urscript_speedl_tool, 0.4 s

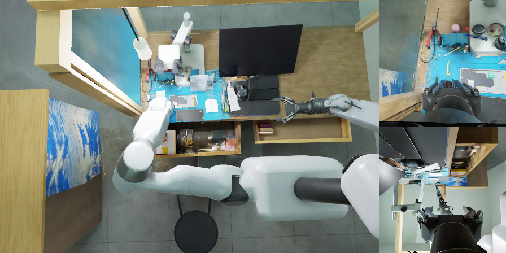R 392 980 177, -98 17 -4, 4 0 -100, 89. L -152 1112 247, -12 93 33, 99 10 8, 21. Camera 1164, 0 100 10, 100 0 0

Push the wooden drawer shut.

speedl(in_tool([0.000, 0.000, 0.000, 0.00, 0.00, 0.00]), a=5) # right
rq_move(1) # right
speedl(in_tool([-0.106, 0.037, -0.044, -0.04, 0.01, 0.03]), a=5) # left
rq_move(191) # left
